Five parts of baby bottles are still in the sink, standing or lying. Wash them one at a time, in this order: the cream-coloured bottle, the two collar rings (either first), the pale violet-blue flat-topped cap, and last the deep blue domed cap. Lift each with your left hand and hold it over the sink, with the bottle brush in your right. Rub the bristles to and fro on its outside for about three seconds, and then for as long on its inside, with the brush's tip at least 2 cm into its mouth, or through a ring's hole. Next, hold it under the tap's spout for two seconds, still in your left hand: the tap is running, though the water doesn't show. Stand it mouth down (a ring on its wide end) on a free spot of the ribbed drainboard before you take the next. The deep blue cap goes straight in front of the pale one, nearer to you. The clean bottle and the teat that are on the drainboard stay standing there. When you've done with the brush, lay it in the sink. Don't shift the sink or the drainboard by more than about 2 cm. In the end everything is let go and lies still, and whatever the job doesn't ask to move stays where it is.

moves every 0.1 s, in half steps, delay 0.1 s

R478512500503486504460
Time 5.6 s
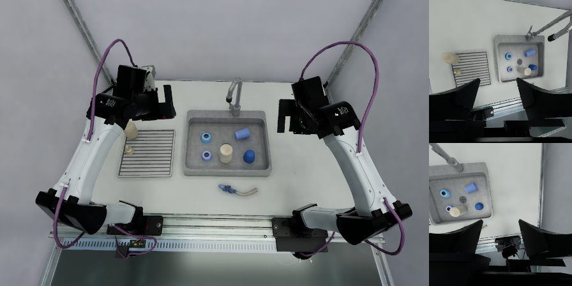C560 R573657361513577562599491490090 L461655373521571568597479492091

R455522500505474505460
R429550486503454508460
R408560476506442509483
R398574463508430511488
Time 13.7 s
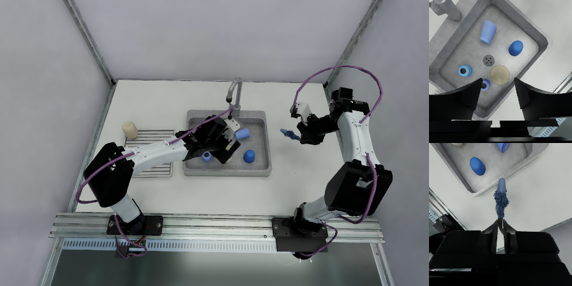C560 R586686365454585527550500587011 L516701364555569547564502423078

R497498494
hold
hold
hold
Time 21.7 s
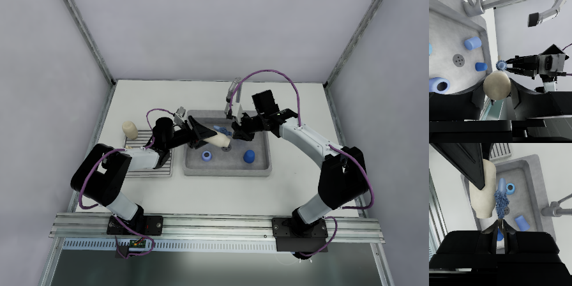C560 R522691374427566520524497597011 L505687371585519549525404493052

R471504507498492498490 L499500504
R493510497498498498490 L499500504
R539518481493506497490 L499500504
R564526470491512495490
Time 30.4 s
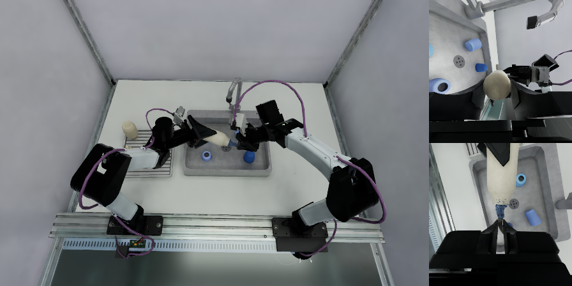C560 R525694363429568516522499598011 L505687372585518550525404492052

R519500493500506502490
R539508481498510500490
R539508481498510500490
R526502485500506500490
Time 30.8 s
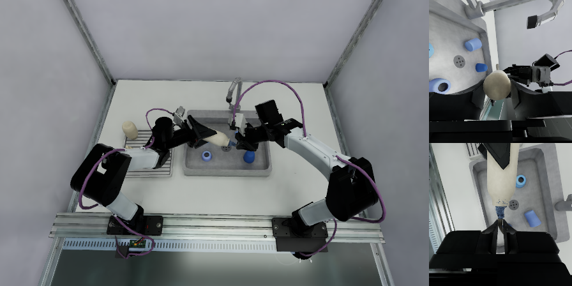C560 R527695362429568517523499597011 L505687372585518550525404492052

R486490502500496502490
R462486513502492502490 L500504502
R454482514502490502490 L500504502
R452480515503490504490 L500504502
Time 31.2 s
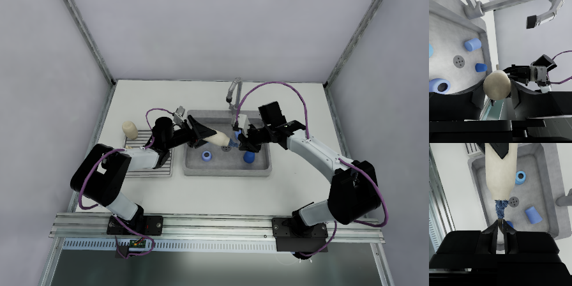C560 R527695363429568517523499597011 L505687372585518550526404492052

R484488503502496502490
R517500493500504502490
R534504486498508500490
R543508478498510500490
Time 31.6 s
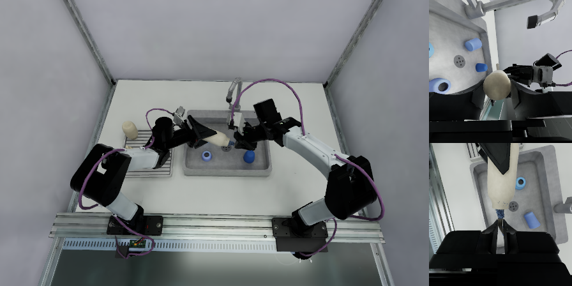C560 R526695363429568517522499598011 L505687372585519550526404493052

R518500489500504500490
R490492500500498502490
R463484511502492502490
R444480516503486504490
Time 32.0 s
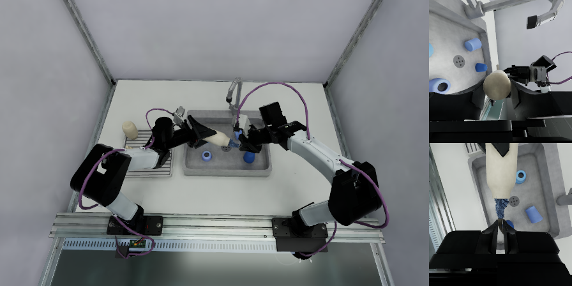C560 R529695362429568518524499597011 L505687372584518550525404493052

R458482514503490504490
R481488505502496502490
R516500489500504500490
R539506479498508500490
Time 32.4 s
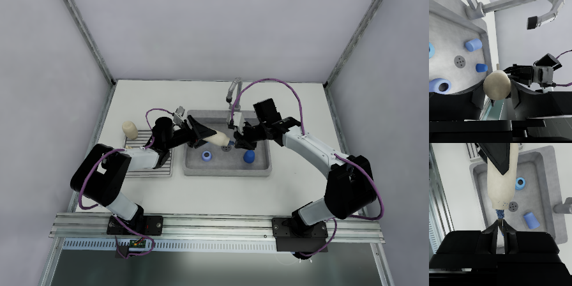C560 R524694364428568516521499598011 L505687372584519551526404492052

R537506479498508500490
R525502483498506500490
R486492500500496502490
R461486511502490502490
